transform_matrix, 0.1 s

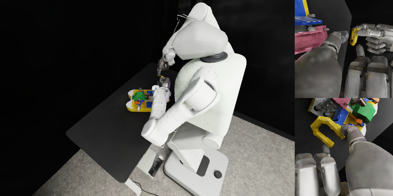R 399 -212 197, -21 52 -82, -42 71 56, 43, tips -50 -71 199, -49 -127 200, -24 -79 96, -4 -83 91, 16 -88 80. L 345 -118 217, 85 -48 -21, -34 -81 48, 29, tips -44 76 197, -44 113 197, -25 76 100, -5 79 94, 14 83 85. Camera -22 656 935, 36 -57 -74, -84 -54 0
right matrix: -0.883 -0.418 -0.213 0.399 -0.464 0.714 0.523 -0.212 -0.067 0.561 -0.825 0.197; gripper: 0.043; thumb: -0.050 -0.071 0.199; index: -0.049 -0.127 0.200; middle: -0.024 -0.079 0.096; ring: -0.004 -0.083 0.091; little: 0.016 -0.088 0.080
left matrix: 0.406 -0.340 0.848 0.345 0.336 -0.808 -0.484 -0.118 0.850 0.482 -0.213 0.217; gripper: 0.029; thumb: -0.044 0.076 0.197; index: -0.044 0.113 0.197; middle: -0.025 0.076 0.100; ring: -0.005 0.079 0.094; little: 0.014 0.083 0.085

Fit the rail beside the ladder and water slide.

right matrix: -0.896 -0.391 -0.211 0.401 -0.439 0.712 0.548 -0.204 -0.064 0.584 -0.809 0.202; gripper: 0.029; thumb: -0.050 -0.070 0.199
left matrix: 0.405 -0.306 0.861 0.345 0.374 -0.804 -0.462 -0.119 0.834 0.509 -0.211 0.219; gripper: 0.030
